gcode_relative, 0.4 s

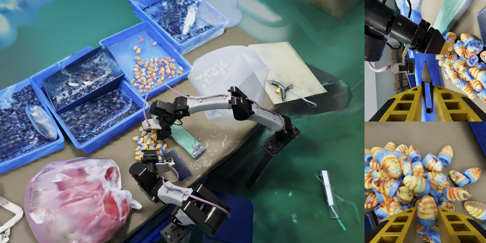R 391 166 53, 20 49 -85, 93 -38 0, 24. L 294 252 138, 73 -61 -32, -27 17 -95, 13. Camera -168 474 1188, 40 -34 -85, -64 -77 0

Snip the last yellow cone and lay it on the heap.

T1 G91 G1 X-0.6 Y-1.9 Z6.9 A0.0 B0.0 C-0.2 S39.3
T2 G91 G1 X-6.2 Y0.3 Z-6.8 A-2.5 B10.9 C3.1 S9.8
